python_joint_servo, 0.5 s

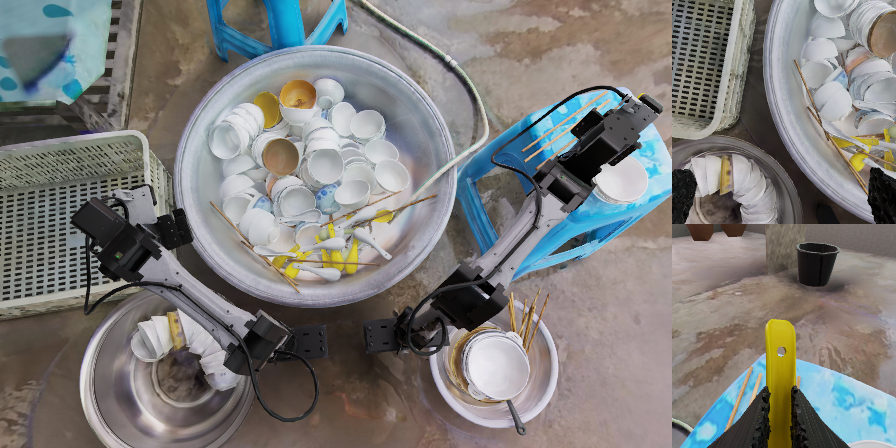R joints -48 99 101 -15 4 0, 353 -558 663, 60 -77 -23, -79 -62 1, 13. L joints 48 86 101 -82 15 31, 243 359 550, 44 10 -89, 23 -97 1, 94. Camera -21 24 1418, 27 -2 -96, -9 -100 0
right.servo_j([-0.835, 1.720, 1.759, -0.266, 0.064, 0.005])
right.gripper.move(0.013)
left.servo_j([0.840, 1.505, 1.767, -1.431, 0.269, 0.546])
left.gripper.move(0.094)

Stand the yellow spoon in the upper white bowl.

right.servo_j([-0.958, 1.873, 1.893, -0.264, 0.201, 0.060])
right.gripper.move(0.000)
